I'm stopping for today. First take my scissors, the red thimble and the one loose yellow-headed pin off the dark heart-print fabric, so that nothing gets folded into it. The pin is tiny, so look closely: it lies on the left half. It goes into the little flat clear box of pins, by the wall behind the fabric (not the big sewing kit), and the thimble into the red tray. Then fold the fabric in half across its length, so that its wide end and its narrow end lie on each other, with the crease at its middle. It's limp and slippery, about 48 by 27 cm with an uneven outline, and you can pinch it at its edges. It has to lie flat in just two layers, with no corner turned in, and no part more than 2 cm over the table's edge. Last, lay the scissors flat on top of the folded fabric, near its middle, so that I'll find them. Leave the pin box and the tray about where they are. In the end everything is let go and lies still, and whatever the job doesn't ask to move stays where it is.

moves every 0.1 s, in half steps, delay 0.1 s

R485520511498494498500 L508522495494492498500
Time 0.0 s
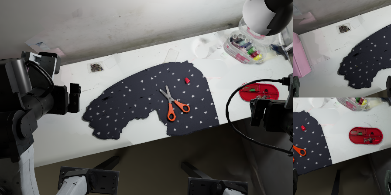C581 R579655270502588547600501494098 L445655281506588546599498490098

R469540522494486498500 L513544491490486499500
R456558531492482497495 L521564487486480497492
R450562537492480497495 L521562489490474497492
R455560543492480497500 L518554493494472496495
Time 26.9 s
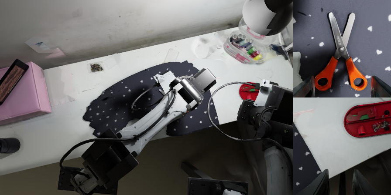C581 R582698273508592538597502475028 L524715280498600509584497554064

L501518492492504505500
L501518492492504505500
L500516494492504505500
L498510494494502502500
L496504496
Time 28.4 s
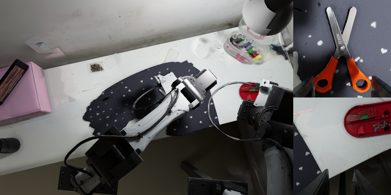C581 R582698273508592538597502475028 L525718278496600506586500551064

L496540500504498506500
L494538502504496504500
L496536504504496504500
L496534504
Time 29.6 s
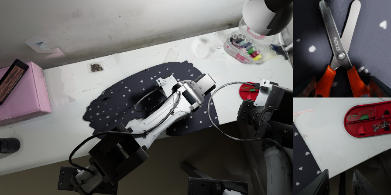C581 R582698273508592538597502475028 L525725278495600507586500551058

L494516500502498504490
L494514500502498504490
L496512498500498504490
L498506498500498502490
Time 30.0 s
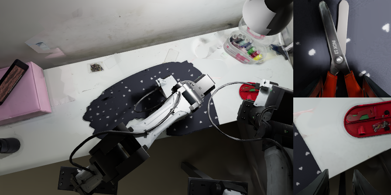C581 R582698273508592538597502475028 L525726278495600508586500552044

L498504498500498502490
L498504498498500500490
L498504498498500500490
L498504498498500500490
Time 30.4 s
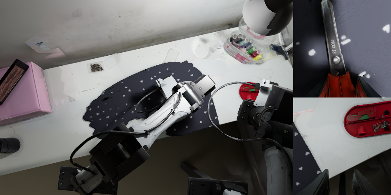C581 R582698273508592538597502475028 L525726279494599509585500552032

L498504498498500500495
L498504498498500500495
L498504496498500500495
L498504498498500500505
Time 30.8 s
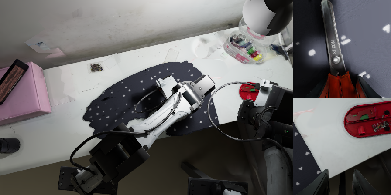C581 R582698273508592538597502475028 L525726279494599509585500552031

L498504498
L498504498
L498504496
L500502496
L500502496
L498502496
R472502500 L496474498
R444506498502502500500 L496444496
R420508495504504502500 L480420493
R413514490504510504500 L468398494500498500500
R419518489504516504500 L462380497504496496500
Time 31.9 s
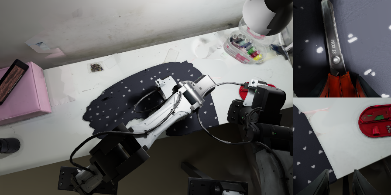C581 R572698274506591540598503479028 L523725277491599506585505552031

R423520493504518502500 L446378500507496491500
R423520493506518502500 L434388500509496489500
R425518495506520502500 L419406493507496489500
R458514497506520500500 L439434492504500494500
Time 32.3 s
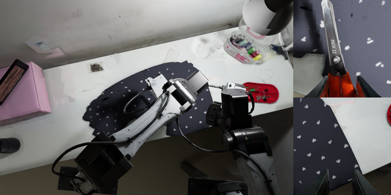C581 R556699273505591542597505478028 L514713276491599506583504556031

R458512499506520500500 L441446492504500494500
R452518497504518500500 L437450492506502494500
R431522495504516498500 L421448489505500492500
R452522497502514498500 L444444500509500489500
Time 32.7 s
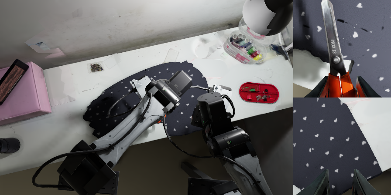C581 R546700272505589545597507475028 L502711273489599503582507557031

R456518501504516498500 L446444502511502489500
R450512505506518500500 L442450496509502491500
R430512505508516499500 L423452489508502493500
R446506508508514499500 L444452498509500491500
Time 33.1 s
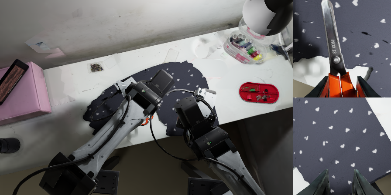C581 R536703271506589545596507473028 L492708272490599504580506559031

R449502511510516499500 L444452496509502491500
R445500512512516499500 L437454494510504493500
R426504509512514499500 L421456489508502493500
R446504508508512499500 L439456494508502493500
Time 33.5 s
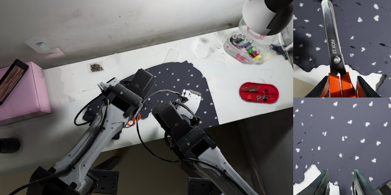C581 R524704271506588547595509471028 L481705271490599504579505561031

R450504507508514499500 L441456492508504493500
R445504510510516499500 L437458490508506495500
R428506507510514497500 L421458485508504495500
R448510502508510495500 L441460488508504495500
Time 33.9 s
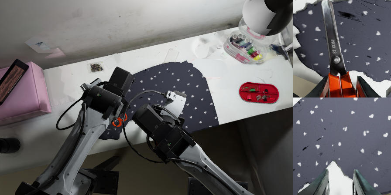C581 R513704271505587549594512469028 L470702270491600504577505563031

R454510503508512495500 L443460488508506495500
R450508503510514495500 L437462488508506495500
R430510505510512495500 L421460485508504495500
R450510501508510495500 L441462488510506497500
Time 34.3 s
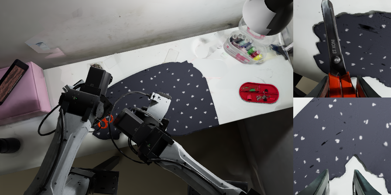C581 R502705271505586551593515467028 L458700268492600503576504565031

R456512501508512493500 L445462488510508497500
R454512501508512493500 L439464486508510497500
R432514501510512493500 L419460485510504497500
R454516499507508491500 L443464488510506499500
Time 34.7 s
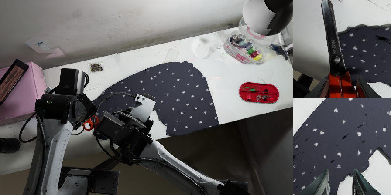C581 R490706271504584554592517465028 L447698266492600503574504567031

R460516499507510491500 L447462490510510499500
R458514501507512491500 L441460492510510499500
R436514502509512491500 L421456491512506499500
R454518497507508491500 L442456498514508501500
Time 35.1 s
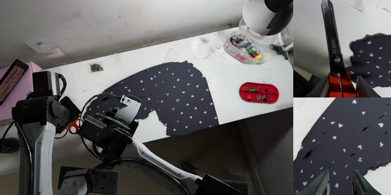C581 R479706272504583556591520464028 L436697263493600501573504568031

R460520495507508489500 L444454504516510501500
R462520497507510487500 L438454502514510501500
R440518502509510489500 L418452500514506503500
R458520499507508487500 L440458504512508503500
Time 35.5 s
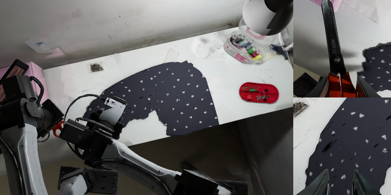C581 R467707271504582558590523462028 L425694261495600501572503570031

R464526494507508485500 L444460504512510503500
R468526496507508485500 L442458504512510505500
R458526499509508487500 L432456503512506505500
R466530494507508485500 L438458502513506507500
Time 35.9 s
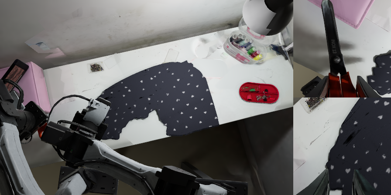C581 R455708272503580560589526461028 L415692259496600501571502570031

R483538493505506484500 L454460505513508507500
R496542496505506482500 L466462506512508505500
R506544498505506482500 L472462508512506505500
R504540500505506484500 L474464508512506505500
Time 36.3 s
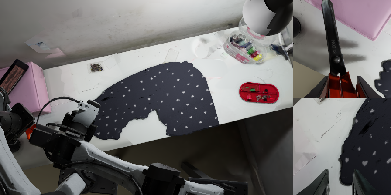C581 R448711271503580560588526460028 L408691258496600501572502570031

R506538498505504486500 L478466507513504507500
R506534498505504486500 L480466507513504507500
R506532498507502485500 L483466509513504507500
R502534500507502485500 L481464509513502507500
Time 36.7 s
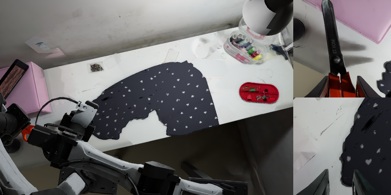C581 R446713271505580560587526459028 L406691258496600501572502569031

R506534498505502486500 L481464511513502507500
R508530499505502486500 L485466511513502507500
R514526499505502486500 L489466511513502507500
R516522499505502486500 L493468511513502507500
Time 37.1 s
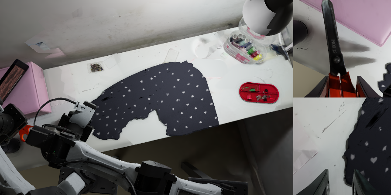C581 R445715271505579561587526459028 L404690258496600501572502569031

R516522499505502486500 L493468511513502507500
R516522499505502486500 L493468511513502507500
R516522499505502486500 L493468511513502507500
R514520497503502488500 L495470508511502507500
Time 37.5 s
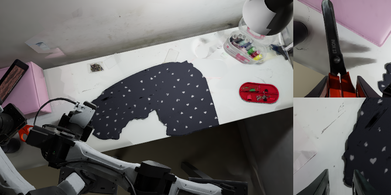C581 R445716271506579562588525459028 L404690258496600502572502569031

R510514499503502492500 L498478504508502505500
R506504500 L500484502506502504500
R502496502 L500490500
L500496500
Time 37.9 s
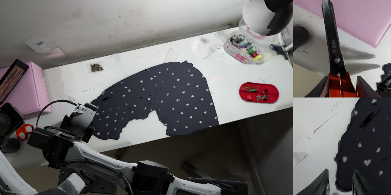C581 R447718271510577563589521459028 L403687259494600506573500569031

hold
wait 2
R498504500498500498500
R496510500
R496510500
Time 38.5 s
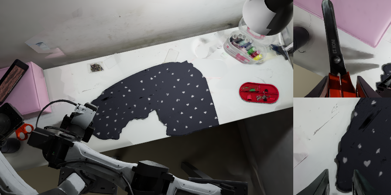C581 R446718271510577563588522459028 L403686259493600507573500568031

R498522500496498494500
R500526500495498492500
R496528500495498492500
R498530500493498490500
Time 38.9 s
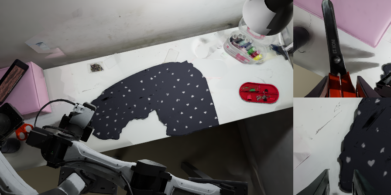C581 R445719271511577563589521459028 L403686259493600507573500568031

R500522498493498492500
R504518498493498492500
R510520495495498492500
R506522498496498496500
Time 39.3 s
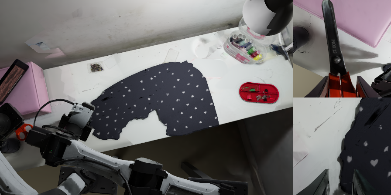C581 R445721271512577562589519459028 L403686259493600507573500568031

R504524498496498496500
R502522498
R496514500
R498514500
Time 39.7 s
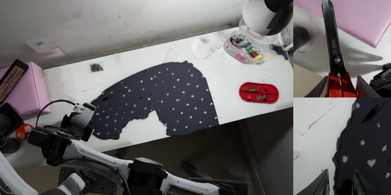C581 R446724271514577562589517458028 L403686259493600507573500568031

R498514500
R498516500
R498512500
R498514498
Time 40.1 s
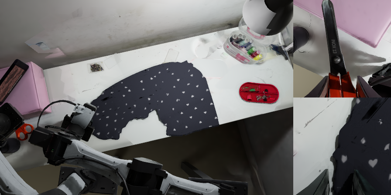C581 R446726271514577562589517459028 L403686259493600507573500568031

R500500500500500500500
hold
hold
hold
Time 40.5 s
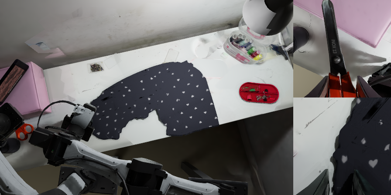C581 R446726271514576563590517459028 L403686259493600507573500568031

R500500500498500500472
R500500500498500500472
R498502500498500500489
R500504500498500500491
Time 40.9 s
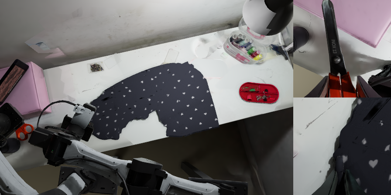C581 R446725271514576563590517459010 L403686259493600507573500568031

R500506500498500500491
R502510500498500500491
R502510498
R502510498
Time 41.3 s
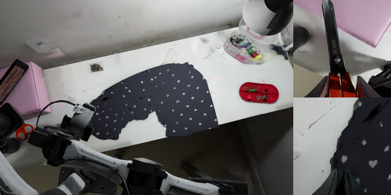C581 R445725271514576563589518459010 L403686259494600507573500568031

R502504498
R500500500
hold
hold
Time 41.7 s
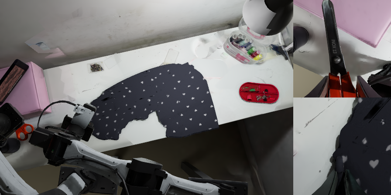C581 R445726271514576563590517459010 L403686259494600507573500568031

hold
hold
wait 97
R498486500496500506492
R496474502493498515492
